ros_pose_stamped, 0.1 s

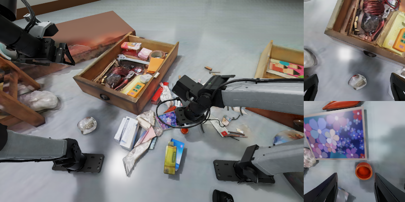R 171 -110 65, 11 16 -98, 27 -96 -13, 50. L 272 361 298, 46 -3 -89, -2 -100 2, 98. Camera -86 -7 557, 60 7 -80, 6 -100 -4
right_pose: {position: {x: 0.1714, y: -0.1101, z: 0.0649}, orientation: {x: -0.987, y: -0.129, z: -0.066, w: 0.075}}
right_gripper: {position: 0.0503}
left_pose: {position: {x: 0.2724, y: 0.3608, z: 0.2980}, orientation: {x: 0.972, y: -0.007, z: 0.235, w: 0.013}}
left_gripper: {position: 0.0982}

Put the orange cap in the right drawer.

right_pose: {position: {x: 0.1691, y: -0.1144, z: 0.0606}, orientation: {x: -0.988, y: -0.128, z: -0.062, w: 0.063}}
right_gripper: {position: 0.0499}
